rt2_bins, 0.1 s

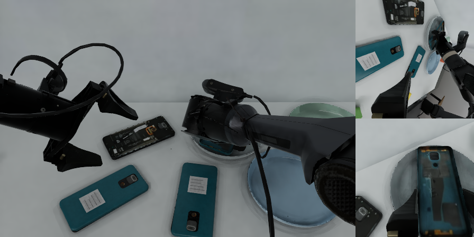R 500 -89 30, 57 -30 -77, -47 -88 0, 76. L 363 125 167, 25 -70 -67, 27 -61 74, 99. Camera 27 20 524, 72 -1 -69, -1 -100 0

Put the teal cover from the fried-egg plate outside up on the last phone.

0 126 137 140 147 131 125 87 137 132 129 117 136 135 0
